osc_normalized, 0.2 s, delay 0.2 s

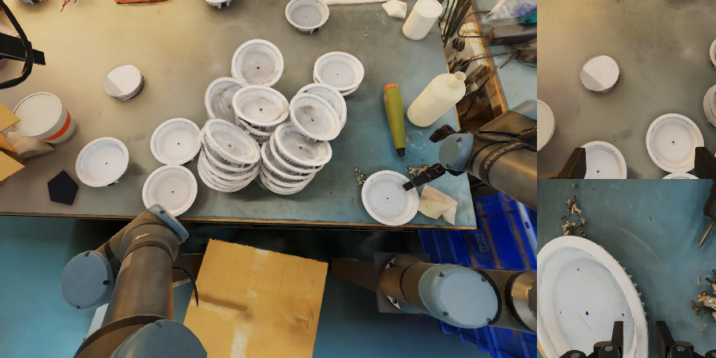R 282 -420 30, -28 46 -84, 41 -73 -54, 30. L 379 448 422, 48 0 -87, -1 -100 -1, 88. Camera 75 -5 761, 28 3 -96, 4 -100 -2

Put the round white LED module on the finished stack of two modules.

[0.000, 0.000, 0.000, 0.000, 0.000, 0.000, 0.99, 0.000, 0.000, 0.000, 0.000, 0.000, 0.000, -1.00]
